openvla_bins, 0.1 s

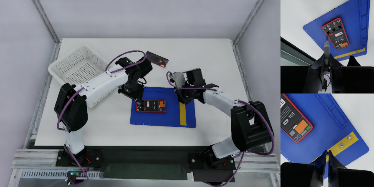R 206 28 1007, -38 4 92, 72 -62 32, 8. L -10 29 912, -2 41 91, 47 -80 37, 14. Camera 946, -1 -48 -88

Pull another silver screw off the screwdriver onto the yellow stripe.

127 128 132 126 128 128 8 128 128 128 129 138 149 0
